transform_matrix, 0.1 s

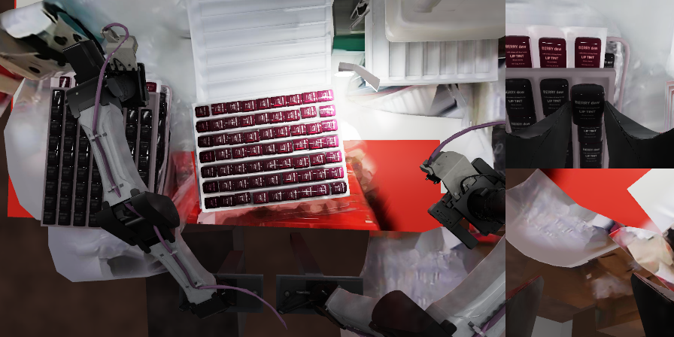R 228 -395 281, -2 1 -100, 73 -68 -2, 87. L 517 340 150, 43 -1 -90, -5 -100 -2, 30. Camera 295 -2 939, 4 6 -100, 0 -100 -6
right matrix: 0.684 0.730 -0.016 0.228 0.730 -0.684 0.011 -0.395 -0.003 -0.020 -1.000 0.281; gripper: 0.087
left matrix: 0.900 -0.048 0.433 0.517 -0.051 -0.999 -0.005 0.340 0.433 -0.018 -0.901 0.150; gripper: 0.030

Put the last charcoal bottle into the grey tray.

right matrix: 0.684 0.730 -0.016 0.228 0.730 -0.684 0.010 -0.395 -0.004 -0.018 -1.000 0.281
left matrix: 0.907 -0.049 0.417 0.517 -0.046 -0.999 -0.017 0.335 0.418 -0.003 -0.909 0.140; gripper: 0.025
